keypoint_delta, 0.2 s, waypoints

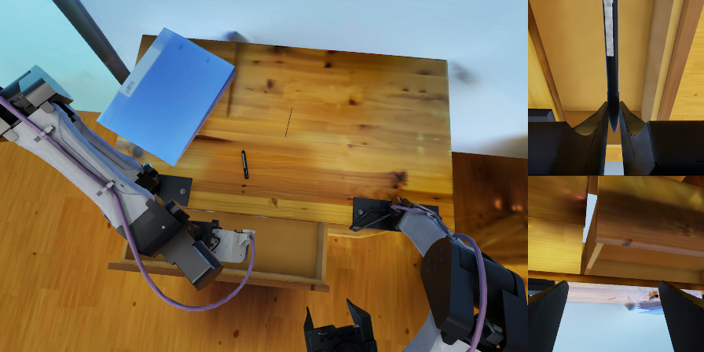R 144 722 -113, -7 93 37, -98 0 -19, 87. L -158 715 38, 19 98 -1, -10 1 -100, 10. Camera 768, 0 97 26, 100 0 0

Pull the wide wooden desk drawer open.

R500500500 L500511503500500511498500491
